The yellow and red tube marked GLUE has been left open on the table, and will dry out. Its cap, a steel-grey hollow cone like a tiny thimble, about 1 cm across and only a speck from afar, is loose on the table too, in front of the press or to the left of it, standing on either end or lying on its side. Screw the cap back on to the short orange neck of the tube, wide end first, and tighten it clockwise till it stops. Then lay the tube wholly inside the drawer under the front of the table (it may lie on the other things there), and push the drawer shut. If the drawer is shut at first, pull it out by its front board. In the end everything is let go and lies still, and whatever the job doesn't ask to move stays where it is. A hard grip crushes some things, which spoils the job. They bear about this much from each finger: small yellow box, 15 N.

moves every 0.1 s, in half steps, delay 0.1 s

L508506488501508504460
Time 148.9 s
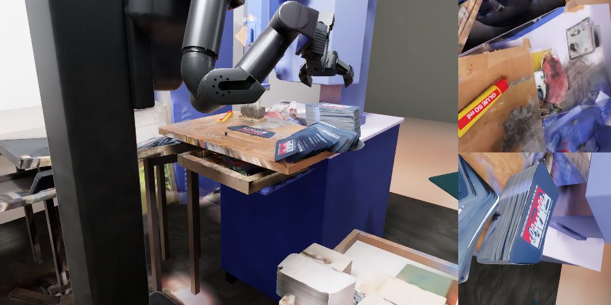C518 R579533531540557572589496454103e489525449 L454536644569559542552500415103e382527549

L517512477501518510460
L531524457503532519460
L540532443504542526460
L544536435504546529464e436464578
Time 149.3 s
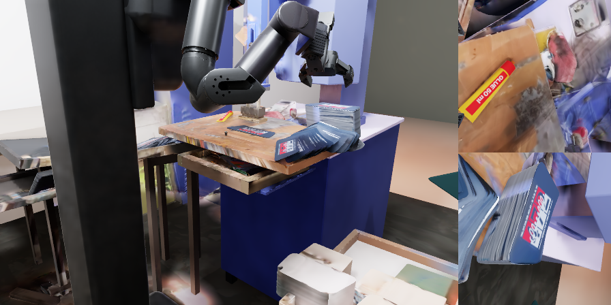C518 R579533531540557572589496454103e489525449 L459539638570564532538505408061e376525554

L542536436505548530474
L542536436505548530487
L544532438505548527500
L546530438507548526500
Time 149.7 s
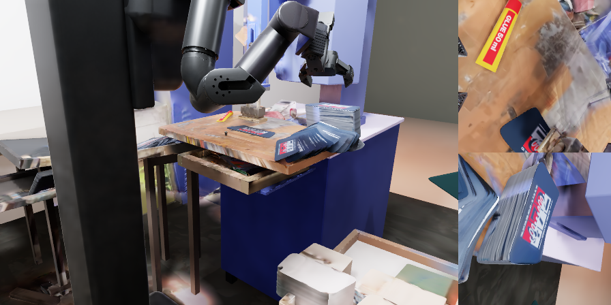C518 R579533531540557572589496454103e489525449 L468547624563577512504512401031e367517572

L545532439508546527500
L545530439510546529500
L546528441511548528500
L549526441511548525500e583472597
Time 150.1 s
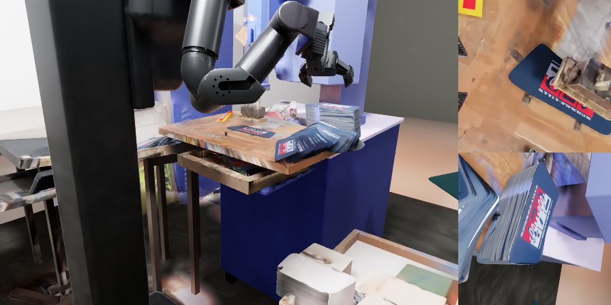C518 R579533531540557572589496454103e489525449 L476555610547588496469512406031e372510594

L548524442513546523500e600478583
L551526437513548523500
L554526437514548525500
L555526438516546524500
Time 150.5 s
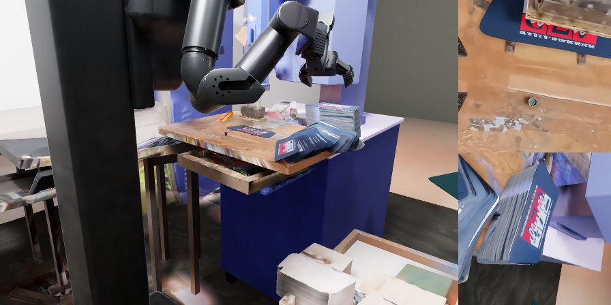C518 R579533531540557572589496454103e489525449 L484562595527596489438509422031e391505610

L556526437514548522500
L549522446512540519500e614490506
L542516457510532515500e595494496
L528512468506522510500
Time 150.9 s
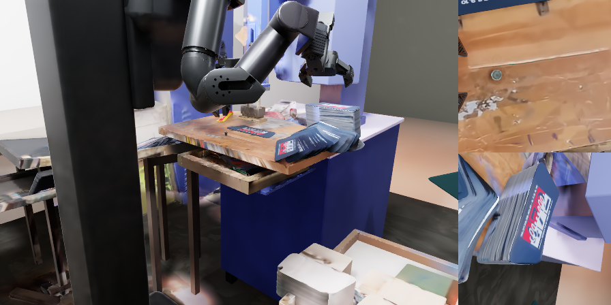C518 R579533531540557572589496454103e489525449 L493568583508599491417502445031e415503615

L520508480505514506500
L510502494503506503500
L503500497
hold
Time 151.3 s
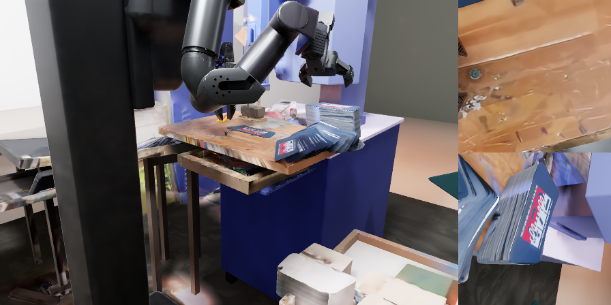C518 R579533531540557572589496454103e489525449 L496570579503600494412500452031e423502614

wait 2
L502520496500512500500
L503538495500522500500
L500536497501516502500
L499530498501508502500
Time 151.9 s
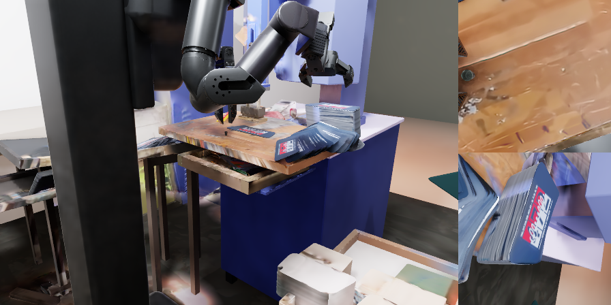C518 R579533531540557572589496454103e489525449 L496574579503600494408500461031e422503614

L500526497500508500500
L499524496500506500500
L499518498500504500500
L499516498
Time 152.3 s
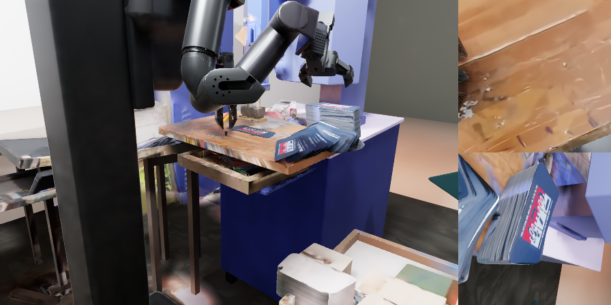C518 R579533531540557572589496454103e489525449 L497578578503600494406500466031e421504613

L499514498
L499512498
L500512497
L500512497
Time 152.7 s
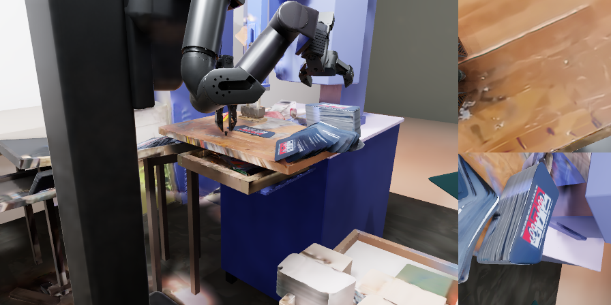C518 R579533531540557572589496454103e489525449 L497581579502600494406500466031e421505612

L499510496
L500506497500500500470
L500502497500500500470
L499500498500500500479
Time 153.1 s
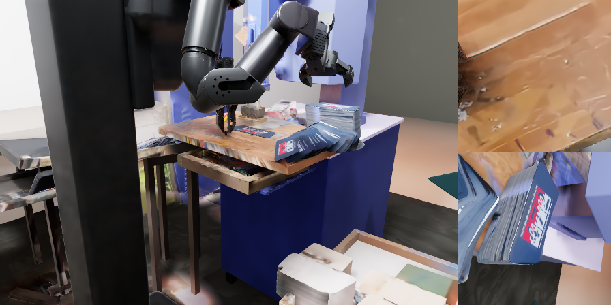C518 R579533531540557572589496454103e489525449 L497582578502600494406500466016e421505612

L499502498500500500490
L499502498500500500490
L500500500500500500490
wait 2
R482500516505492503460 L500488500
R465498530510484505460 L500474500
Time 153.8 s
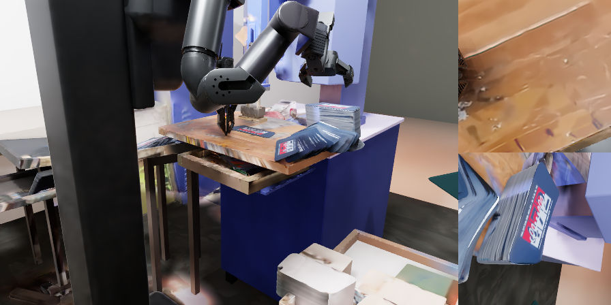C518 R578533532539556573590496456101e489525449 L496582578502600494406500466011e420505612

R436500551518472511460 L497450505490500495490
R413500571522462516460e497492484 L492436509484498490490
R409502575523458517460e506490479 L482432522470494484490
R409502572523458514464 L473434521457496479490
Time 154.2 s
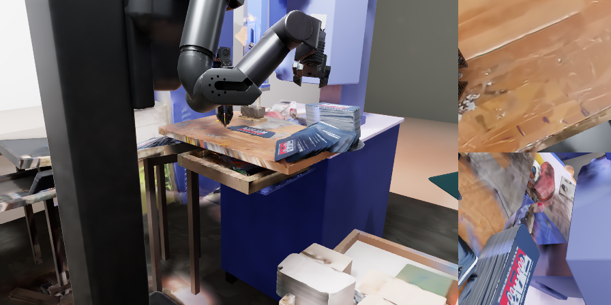C518 R564531545516547587597509478049e487525448 L495572578507598484406501466011e414502615

R402504568526458517478 L465438533455490479490
R397504564529458517490e508494488 L465440530455490479490
R395504553530462516500e506490479 L470442524456488480490
R390512538527464516500 L472446522456486483490
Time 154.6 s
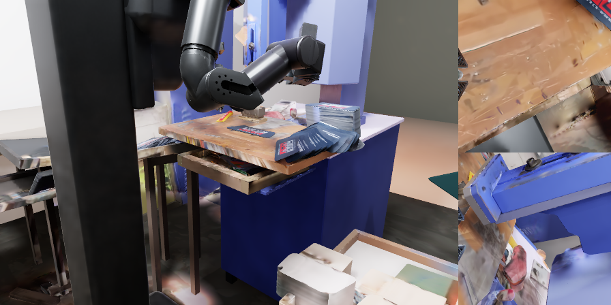C518 R543530559484527595597520511021e488524447 L490558580523585452407504463011e391498616

R381514528531464518500 L478446511454484484490
R378510522536466516500e489496494 L484448509456482486490
R373512513536468519500e495496491 L489450499455480489490
R368518504534466518500 L495452494454478490490e459504475
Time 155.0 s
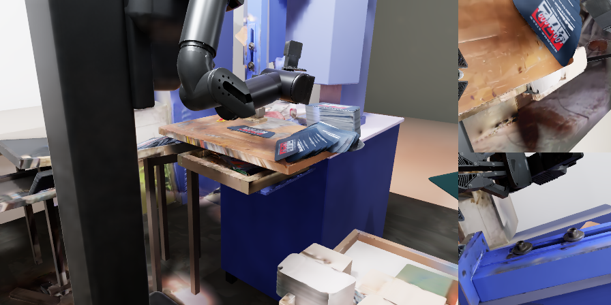C518 R519530565458500591589523541020e485524446 L487545580539560430412501452011e378494613

R376514508533470516500 L497452487454478490490e462508472
R390506517530474516500e500514530 L498452483454476490490
R425496526518486508500e519508513 L498460486462480493490
R451498530504492502500 L496470490469484495490
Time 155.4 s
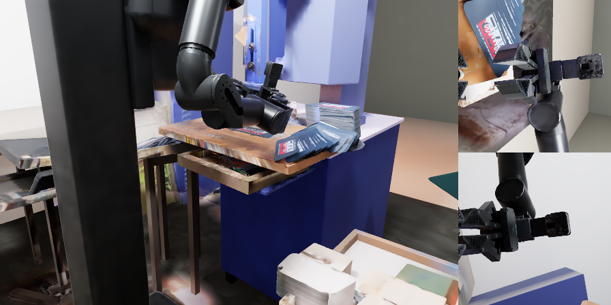C518 R496532567443476579576520561020e483525450 L488533577554532422421490440011e371495609

R474492522 L498478491479490497490
R486492518 L498488494486494499490
R494496508e529498488 L499492498493498498490
R495498504e529496485
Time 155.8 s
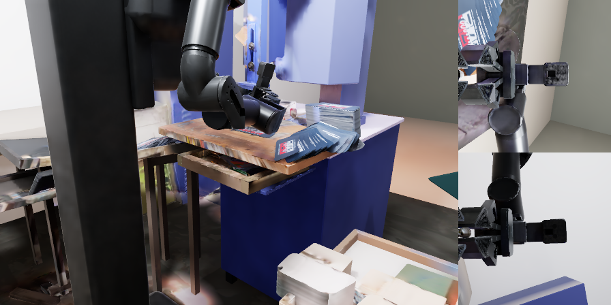C518 R492530571442475577575519563020e485526451 L488529576560520422424482437011e368495607

R496504498
hold
hold
hold
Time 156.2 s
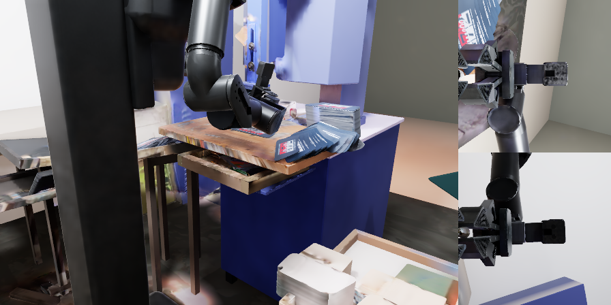C518 R491531571441475577575519564020e489526450 L487529576560519422424482437011e368495606

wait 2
R495498507
R489496512
R488494513e524498494
R492494509e532496491
R491500505
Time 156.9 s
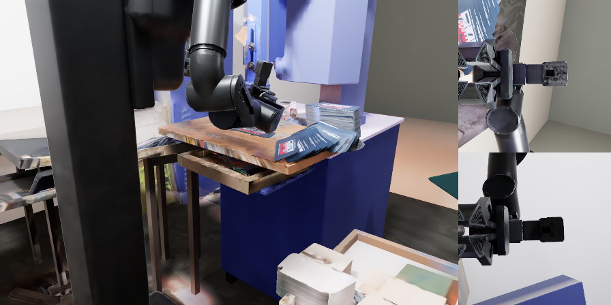C518 R490530573442475577575519563020e490526450 L487529576560519422424482437011e368495606

R491498508
R492498509
R492496507e520498496
R495498504e526496493
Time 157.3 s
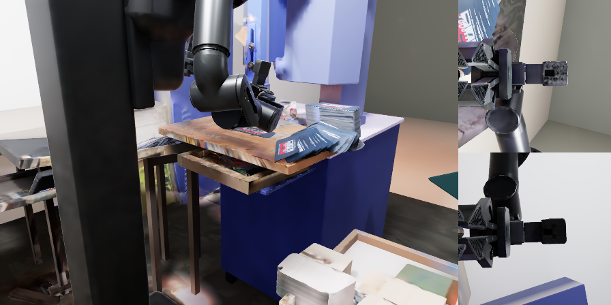C518 R489529575441475577575519563020e493525449 L487529576560519422424482437011e368495606

R496502501
R498500501500500500480
R500500500500500500480
R499500498500500500488
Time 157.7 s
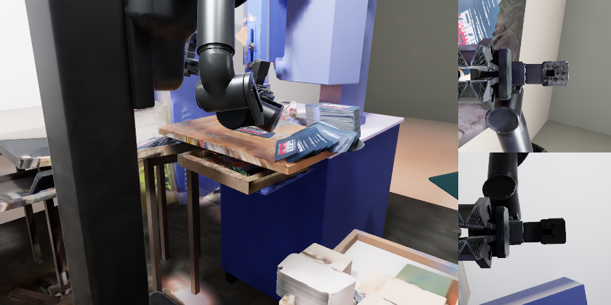C518 R488529575441475577575519563011e496525449 L487529576560519422424482437011e368495606

R500500500500500500490e514496495
R500500500500500500490e514496495
R500500500500500500490
hold
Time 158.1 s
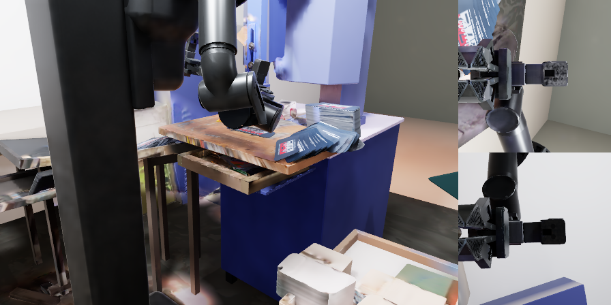C518 R488529575441475577575519563010e497525448 L487529576560519422424482437011e368495606

hold
L500500500500500500514
L500500500500500500512
L500502500500500500510
hold
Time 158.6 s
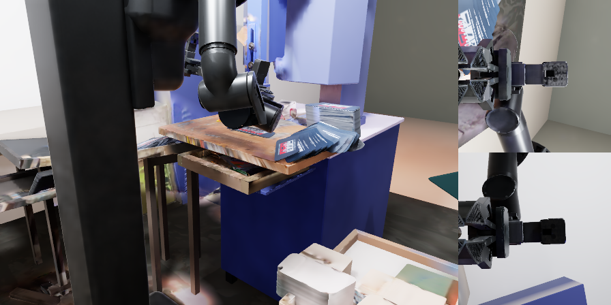C518 R488529575441475577575519563010e497525448 L487529576560519422424482437020e368495606

R502500499 L492498509
R502502496 L485494519
R505502493 L490500543501490504533
R506504489e513494491 L498508561501482507533
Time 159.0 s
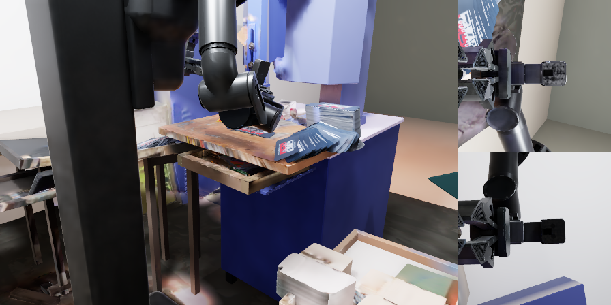C518 R488529575441475577575519563010e497525448 L486528579561519423425482436026e367493607

R511504488e513494491 L521528575501468513525
R508506488 L543542582500456518509
R508502493 L549546580499454520500
R509504495502502499490 L549544580500456518500
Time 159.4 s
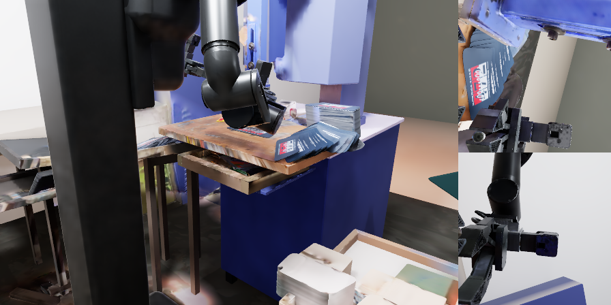C518 R490530573441475577575519563010e499524447 L492534594576526441446476419054e365491607

R508500501502506499490 L545540575500456518500
R507500505502506499490 L541534573502454517500e507526486
R505496509503508497490 L533530567502456514500e504528483
R508496515503510497490 L526532563499456514500
